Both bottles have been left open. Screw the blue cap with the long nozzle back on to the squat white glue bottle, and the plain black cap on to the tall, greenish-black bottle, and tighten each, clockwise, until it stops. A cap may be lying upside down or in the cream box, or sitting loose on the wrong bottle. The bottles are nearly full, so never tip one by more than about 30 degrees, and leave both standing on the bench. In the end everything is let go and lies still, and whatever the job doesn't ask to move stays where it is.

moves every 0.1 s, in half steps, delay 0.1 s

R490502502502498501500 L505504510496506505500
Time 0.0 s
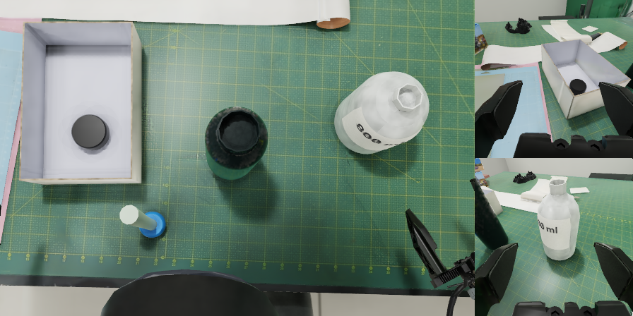C583 R564655256459527587591508541082e553655183 L429656257537524590593495463082e444666193

R480502504504494501500 L512508520494514510500
R472504508504492501500 L514510527490518515500
R475502508503492500500 L512510523491516513500e467476493
R474502506503492500500 L512510523491516513500e464472490
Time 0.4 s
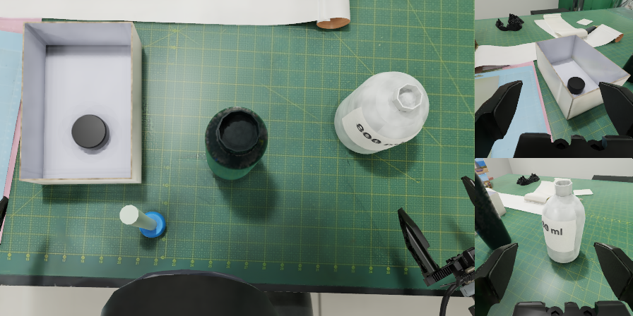C583 R561656257456525586590508543082e552656183 L431658260542530585590499456082e440664194

R474502506504492501500 L517508523492518512500
R471502507506492502500 L519506530493520515500
R474502506504492501500 L515508523492516512500
R474502506506492500500e498498496 L513510522491516513494
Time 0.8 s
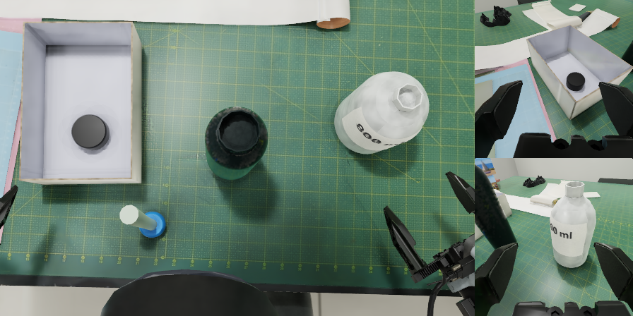C583 R557656258453523585588508547082e551657184 L434659264548539578584503446082e434660195

R471502507506490500500e498498496 L512512523493516515494
R468500507504490501500 L514510527491518516500
R471498507506492502500 L510508522493514515500e470476514
R471498507506492502500 L512510520493514515500e470472514
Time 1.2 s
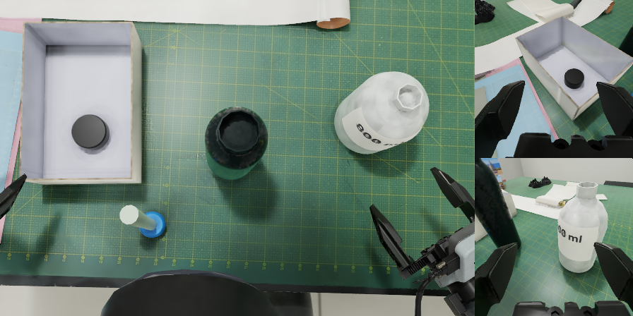C583 R553657259449522583586507551082e550657183 L436662268553547571578506438077e429658198

R469500505506492502500 L516508521493518515500
R468500507504490501500 L519508527493520515500
R472500505504492501500 L513506522494514510500
R471500507504492501500 L512508520494514513500
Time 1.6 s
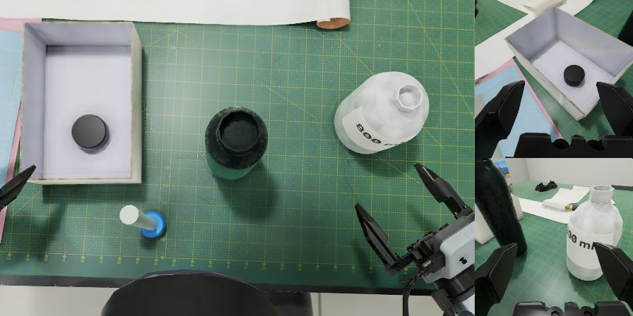C583 R548657259445518582584507554082e548658184 L439664271555556562570509429077e424653202

R468500507506492500500 L512510520491516516500
R464498506507490501500 L513510524490520521500
R472498505504492501500 L509510518494512513500
R471498504504490501500 L509510518494512513494
